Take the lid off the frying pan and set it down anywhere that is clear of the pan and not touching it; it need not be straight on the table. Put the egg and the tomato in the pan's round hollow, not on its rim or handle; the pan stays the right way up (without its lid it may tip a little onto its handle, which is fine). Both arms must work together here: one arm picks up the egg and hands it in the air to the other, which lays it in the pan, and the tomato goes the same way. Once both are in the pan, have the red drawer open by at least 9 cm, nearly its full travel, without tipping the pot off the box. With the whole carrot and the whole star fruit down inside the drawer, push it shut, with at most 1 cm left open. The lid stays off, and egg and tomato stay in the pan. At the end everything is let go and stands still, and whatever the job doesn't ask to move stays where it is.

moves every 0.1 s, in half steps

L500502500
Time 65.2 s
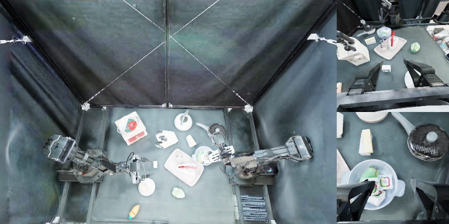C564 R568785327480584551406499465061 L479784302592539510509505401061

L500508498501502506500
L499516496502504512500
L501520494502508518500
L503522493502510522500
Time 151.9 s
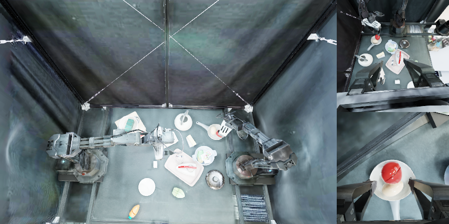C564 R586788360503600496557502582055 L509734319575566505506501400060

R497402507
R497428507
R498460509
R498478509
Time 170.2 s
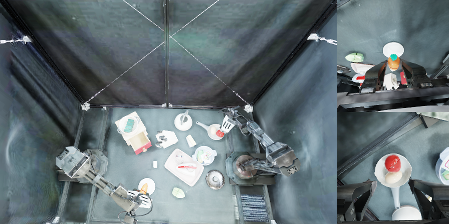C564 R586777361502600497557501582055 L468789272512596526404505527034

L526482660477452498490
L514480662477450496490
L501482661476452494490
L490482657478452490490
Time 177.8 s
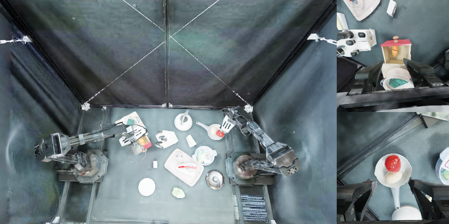C564 R586777361502600497557501582055 L458775342521597509415523453060

L500466500
L500464500
L498474500
L498488498
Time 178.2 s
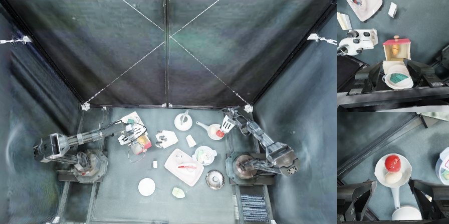C564 R586777361502600497557501582055 L458770342521597509415523453060

L498496498
hold
L504496499
L517494495498496500500
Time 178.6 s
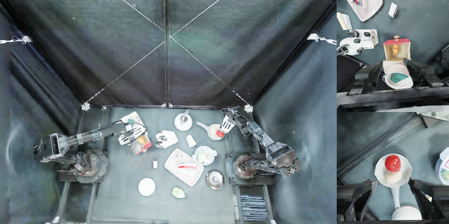C564 R586777361502600497557501582055 L459769342522597509415523453060

L538492488496494501500
L561498480493490504500
L579500468491488504500
L595500457489486506500
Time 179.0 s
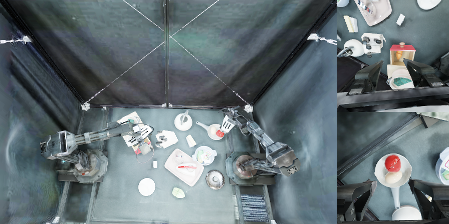C564 R586777361502600497557501582055 L470768338520598507419521445060

L607504442489484508500
L616510428489482508500
L619520413489480508500
L617528399492480510500
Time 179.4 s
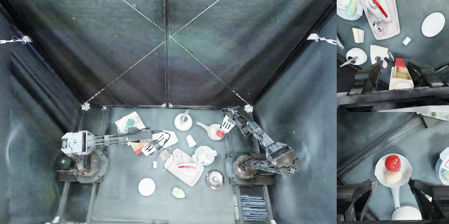C564 R586777361502600497557501582055 L490769325515599502426513434060

L612534386492480510500
L603542373494480511500
L590550366494478511500
L575552363496480509500
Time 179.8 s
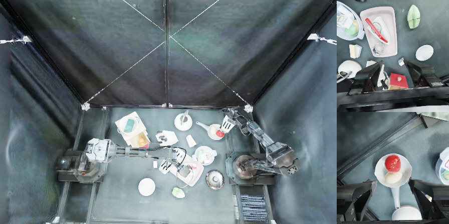C564 R586777361502600497557501582055 L508778303508600500437505423060

L559554364498480509500
L544554371500482508500
L531552380499484506500
L520544394501486504500
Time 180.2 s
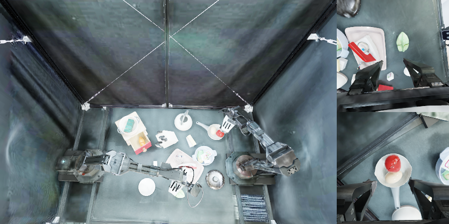C564 R586777361502600497557501582055 L515789280502600500447501415060

L511536414501488504500
L506524438500492502500
L503510463
L503498485
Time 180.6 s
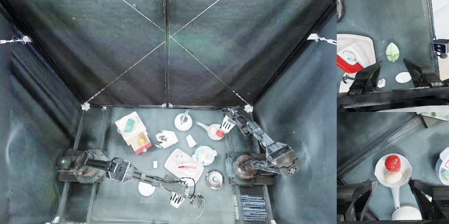C564 R586777361502600497557501582055 L515795269500600500450500413060

L504492499
L505488503
L502490502
L502490502
L505488503
L505488503
L502492502
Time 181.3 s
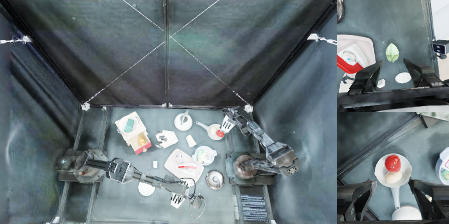C564 R586777361502600497557501582055 L516794269501600500451501413060

L500494502
L500494502
L500494502
L500494502
L500496502
L500494502
L498496500
L500494500
L500496502
hold
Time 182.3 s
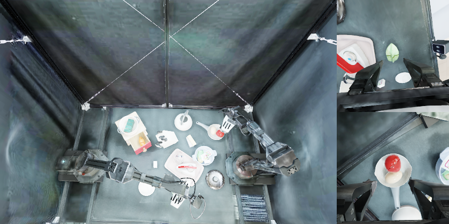C564 R586777361502600497557501582055 L516794269501600500451501413060

hold
L500512502
L498528502
L499554504500498502500
L496572503
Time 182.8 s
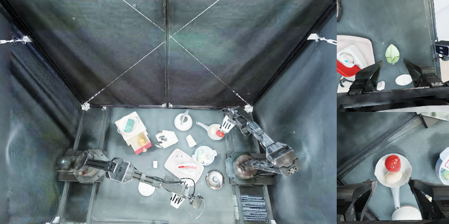C564 R586777361502600497557501582055 L516798269502600500451501413060

L496570503
L495566507
L495552505
L495544505
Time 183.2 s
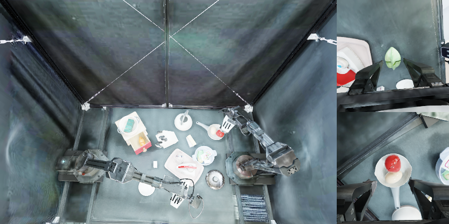C564 R586777361502600497557501582055 L516804269503600500451501413060

L495536505
L495534505
L493532505
L493532505
L493532505
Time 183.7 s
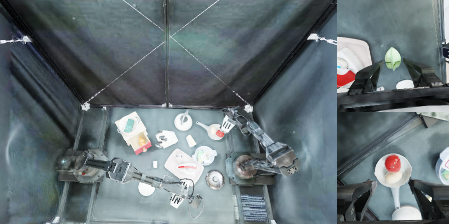C564 R586777361502600497557501582055 L516805269503600500451501413060

L495530505
L495526505
L496516503
L498506500502498500466
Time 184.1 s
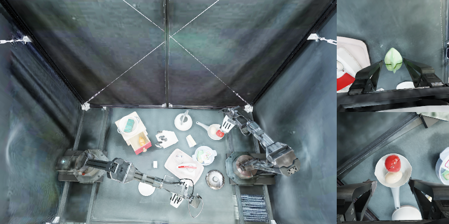C564 R586777361502600497557501582055 L515808270501600500451501413054

L500504500502500500466
L500500498500500500479
L500500498500500500484
L500500498500500500484
L500500500500500500484
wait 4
L500488498
L500476498
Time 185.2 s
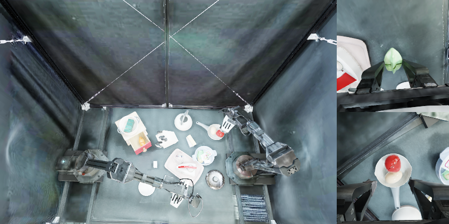C564 R586777361502600497557501582055 L515808270500600501452501412043

L502444498
L505418497
L507416495
L509424494499500494490
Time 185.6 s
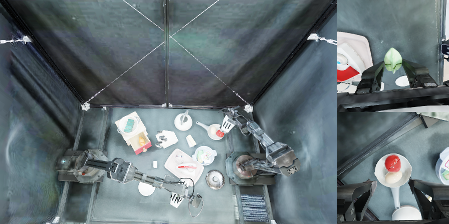C564 R586777361502600497557501582055 L514802270497600502452500412043

L509440496498500492490
L509452496498500492490
L507460495496500493490
L509462494496500493490
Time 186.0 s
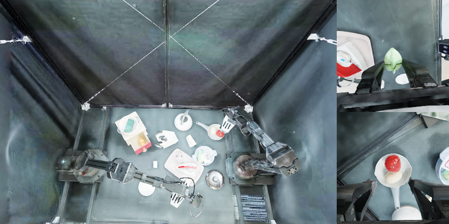C564 R586777361502600497557501582055 L514799270497600502452500412043

L509466494496500493490
L507464495498500492490
L507472496498500492490
L505480497
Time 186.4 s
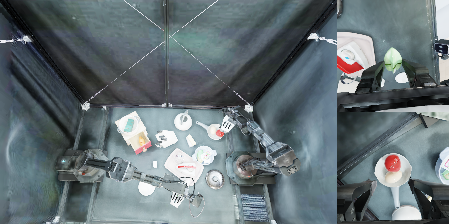C564 R586777361502600497557501582055 L515796270500600501452501412043

L502492498
hold
hold
hold
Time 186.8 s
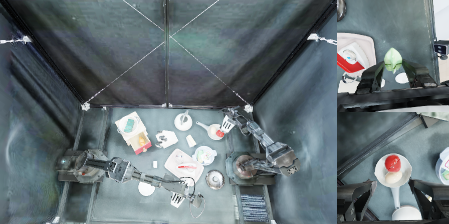C564 R586777361502600497557501582055 L515795270501600501452501412043

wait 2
L498504500
hold
L496502503500502502490
L497496515500506502490
L494488530502512502490
L491478549502516502490
L487472570503518504490
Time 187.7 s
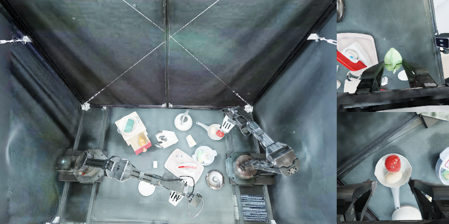C564 R586777361502600497557501582055 L514792273500600502445501417043

L483468587505522505490
L475464599505526505490
L466462605505530507490
L456462609506532509490
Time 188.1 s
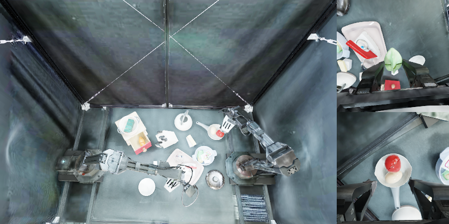C564 R586777361502600497557501582055 L509785289498600505430502428043

L447460614504534509490
L437462614504536511490
L429464614502538512490
L420470610503538514490
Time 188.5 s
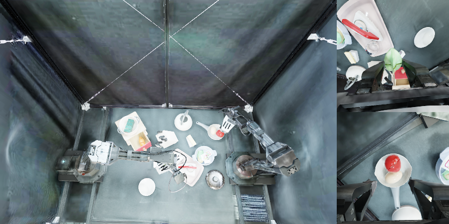C564 R586777361502600497557501582055 L498777308494599508415499448043

L412474603501538516490
L407478596499538516490
L403482589499538516490
L400488581497536517490
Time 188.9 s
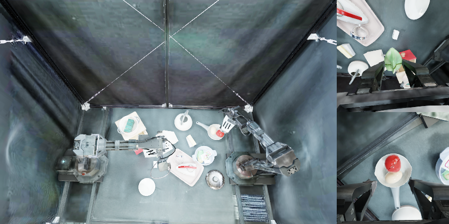C564 R586777361502600497557501582055 L483771324489599511405493471043

L402494570497534517490
L404498562496532519490
L410504552495530517490
L419506543495526517490
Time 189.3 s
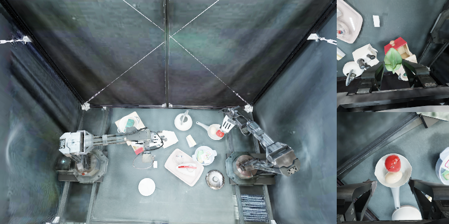C564 R586777361502600497557501582055 L467768334485598512401486491043

L427510533495522515490
L440514526495518515490
L453516520494514513490
L470518514496508513490
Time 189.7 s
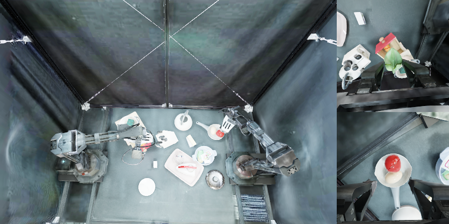C564 R586777361502600497557501582055 L458767338483598513402482502043

L483518507496504511490
L491518504496502509490
L493518504498500509490
L495518503498500509490
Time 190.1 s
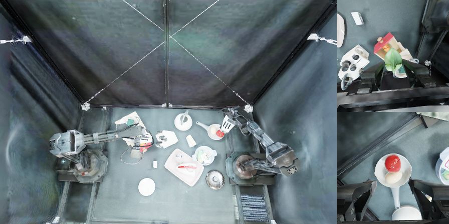C564 R586777361502600497557501582055 L457767338482598513402482504043

L495518505498500509490
L495520503498500509490
L496518503497500507490
L498516502497500507490
L500510500
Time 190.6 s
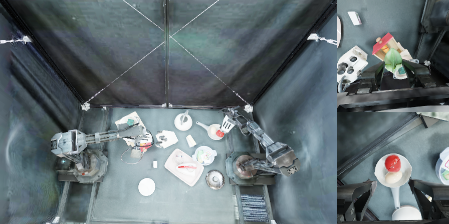C564 R586777361502600497557501582055 L456769338479597512402479504043

L500504500
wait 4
L502510500
L502520502
L500538502
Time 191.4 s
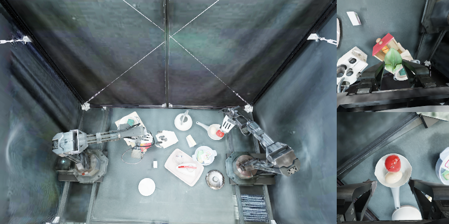C564 R586777361502600497557501582055 L456771338479597512403478504043

L496554503
L490560510
L485560515
L483560520
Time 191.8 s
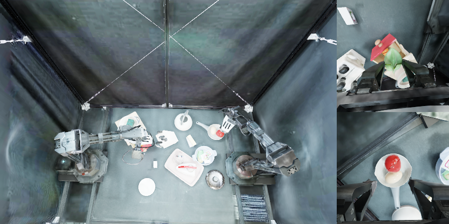C564 R586777361502600497557501582055 L455780340479597511402478504043

L483560520
L484556522502496500490
L483556520
L483542516505482503490
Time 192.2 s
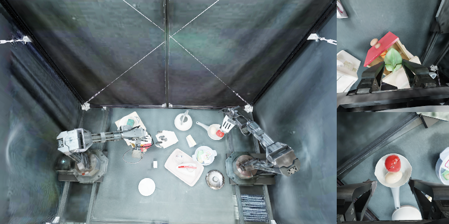C564 R586777361502600497557501582055 L453790343479597511402479502043

L485534509507472507490
L485526507509464506490
L483522507508462509490
L482520512508460509490
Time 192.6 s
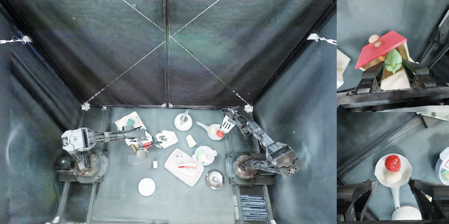C564 R586777361502600497557501582055 L451794345473596511405475480043

L483518518509460506490
L487512519509468504490
L491508516507476503490
L496504509504486501490
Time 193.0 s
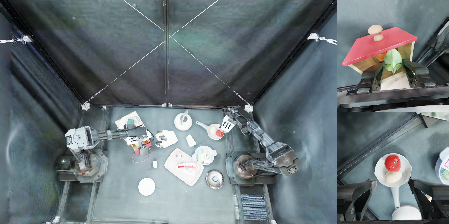C564 R586777361502600497557501582055 L449797347468594509411474462043

L499500504502494502490
hold
hold
hold
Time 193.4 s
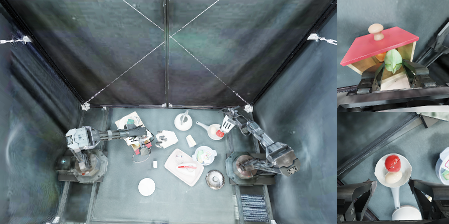C564 R586777361502600497557501582055 L449797348468594509412473461043

hold
L502498502502498498514
L500498500502498498509
L500498500500500500506
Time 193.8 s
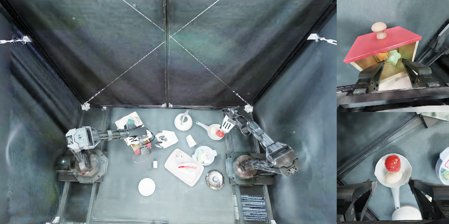C564 R586777361502600497557501582055 L449797348468594509412474460051

hold
hold
hold
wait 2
L504486499
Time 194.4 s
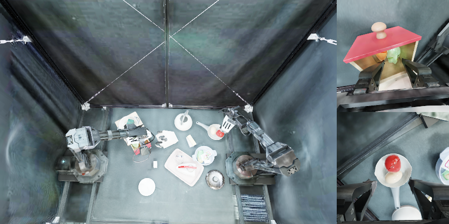C564 R586777361502600497557501582055 L449797348467594509412474460051

L510470498
L524438489
L540410484
L551406459
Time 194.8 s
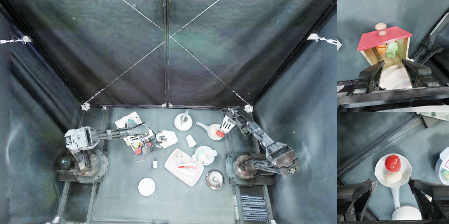C564 R586777361502600497557501582055 L452787346466594508413472459051

L557414438
L544442446501504496460
L529466464501502496460
L519482482501500496463
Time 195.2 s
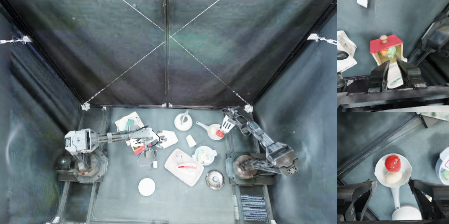C564 R586777361502600497557501582055 L457778339466594509413472460010

L516486487501500496483
L517486484
L515490485
L513494491
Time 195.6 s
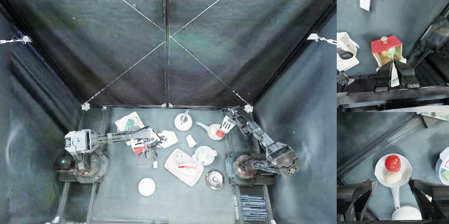C564 R586777361502600497557501582055 L459776337466594509413472459000

L509496496
L507498496
L509498494
L507498496
L507498496
L505498497
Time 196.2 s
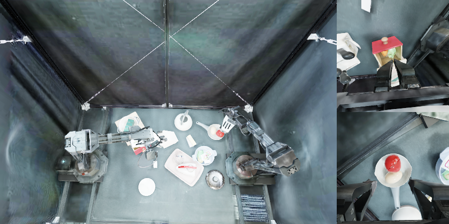C564 R586777361502600497557501582055 L459776337467594509413473460000

hold
hold
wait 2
L503502495505500495500
L506506491511498492500
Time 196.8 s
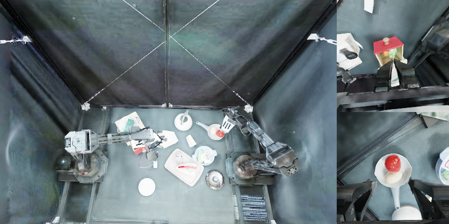C564 R586777361502600497557501582055 L461776336469595510412476458000

L512514479519496484500
L515520471526494478500
L518522466531494473500
L520524466531494473500
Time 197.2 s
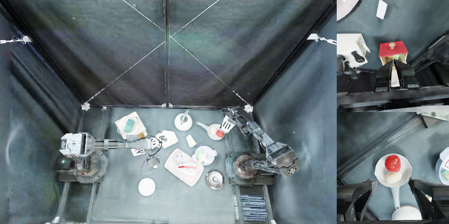C564 R586777361502600497557501582055 L465779331482595524413496452000

L520526467531496473500
L517528470533496473500
L515540475533496473500
L512552479534496475500
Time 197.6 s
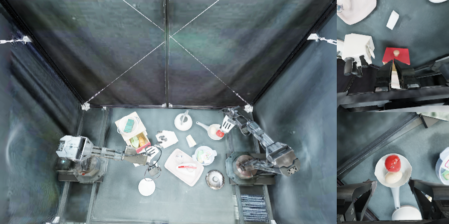C564 R586777361502600497557501582055 L469784325498591542417522449000

L506566489527496480500
L503578493522498487500
L495570503513500495500
L491560508509502502500
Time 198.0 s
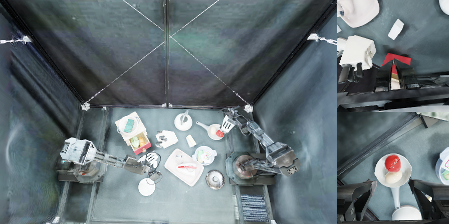C564 R586777361502600497557501582055 L471793323506586551421535450000

L485538519
L477524527
L466516543
L459508559
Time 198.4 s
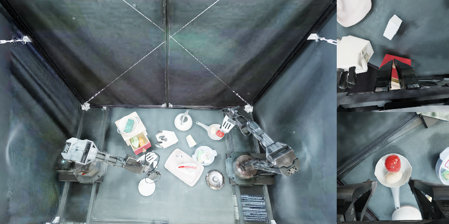C564 R586777361502600497557501582055 L468797327506585552420535452000

L456502568
L452502569
L453502571
L452504569
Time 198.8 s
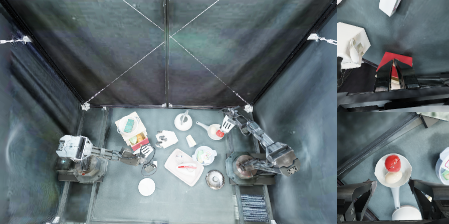C564 R586777361502600497557501582055 L462797337506585552420535452000

L452504567
L453504562
L461506551
L467506539
